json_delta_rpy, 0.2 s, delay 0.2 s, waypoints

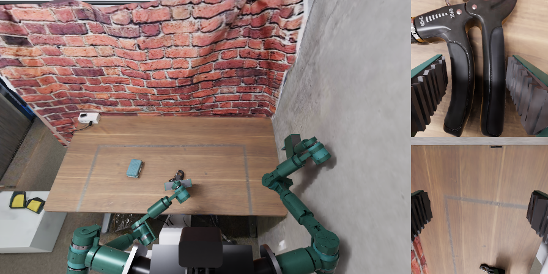R 480 -415 351, 28 0 -96, -96 -3 -28, 80. L 455 159 32, 38 6 -92, 17 -99 0, 46. Camera -82 -14 1393, 55 1 -84, 1 -100 0

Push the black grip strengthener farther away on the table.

{"left": {"position": {"x": 2.9, "y": 1.1, "z": 13.5}, "rotation": {"roll": 0.3, "pitch": 0.4, "yaw": -0.4}, "grip": 0.02}}
